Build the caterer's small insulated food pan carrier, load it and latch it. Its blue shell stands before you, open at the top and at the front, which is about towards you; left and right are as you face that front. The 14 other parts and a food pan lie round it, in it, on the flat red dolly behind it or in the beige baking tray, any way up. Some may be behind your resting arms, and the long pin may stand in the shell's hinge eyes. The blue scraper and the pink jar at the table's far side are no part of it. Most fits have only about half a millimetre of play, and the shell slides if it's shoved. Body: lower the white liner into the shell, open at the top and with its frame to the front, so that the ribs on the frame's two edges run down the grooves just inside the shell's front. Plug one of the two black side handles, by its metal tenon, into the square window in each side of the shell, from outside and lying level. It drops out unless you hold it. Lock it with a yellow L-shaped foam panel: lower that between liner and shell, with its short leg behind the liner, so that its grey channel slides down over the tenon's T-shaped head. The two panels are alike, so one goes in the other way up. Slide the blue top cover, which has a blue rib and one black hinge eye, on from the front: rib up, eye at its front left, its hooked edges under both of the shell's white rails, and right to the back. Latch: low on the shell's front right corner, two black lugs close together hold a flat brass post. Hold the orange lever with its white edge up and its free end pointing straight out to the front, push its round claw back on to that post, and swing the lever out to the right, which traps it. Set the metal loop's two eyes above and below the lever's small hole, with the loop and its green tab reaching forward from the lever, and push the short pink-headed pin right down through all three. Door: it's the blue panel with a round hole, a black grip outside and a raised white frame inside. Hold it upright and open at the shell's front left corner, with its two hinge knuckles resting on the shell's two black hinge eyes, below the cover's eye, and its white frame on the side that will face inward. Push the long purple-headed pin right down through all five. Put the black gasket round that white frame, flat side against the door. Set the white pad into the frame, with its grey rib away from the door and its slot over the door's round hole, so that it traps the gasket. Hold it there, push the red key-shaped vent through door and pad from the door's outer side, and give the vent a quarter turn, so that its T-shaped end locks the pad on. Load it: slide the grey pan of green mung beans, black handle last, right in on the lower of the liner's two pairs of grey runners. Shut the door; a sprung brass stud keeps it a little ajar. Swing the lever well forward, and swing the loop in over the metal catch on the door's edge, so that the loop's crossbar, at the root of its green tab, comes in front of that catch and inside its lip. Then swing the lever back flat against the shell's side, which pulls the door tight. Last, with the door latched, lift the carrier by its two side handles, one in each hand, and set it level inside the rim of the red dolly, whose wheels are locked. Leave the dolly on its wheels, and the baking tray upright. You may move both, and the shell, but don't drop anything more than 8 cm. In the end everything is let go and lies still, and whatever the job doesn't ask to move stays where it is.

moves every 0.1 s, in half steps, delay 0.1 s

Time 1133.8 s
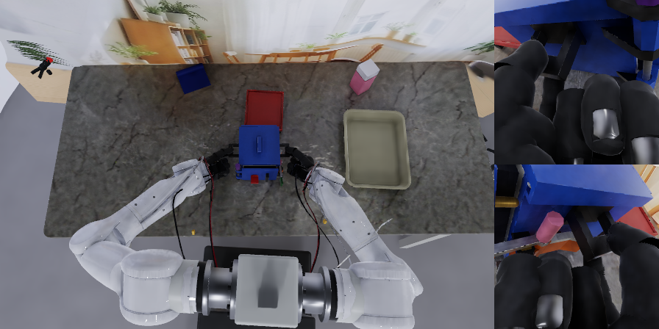C570 R537798370449498586503400500013e597754257 L486798371551498586504600500009e406738279

R500500500500500500494
R500500500500500500494
R500500500500500500494
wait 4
R500478500 L500476500
R500454498 L500452500
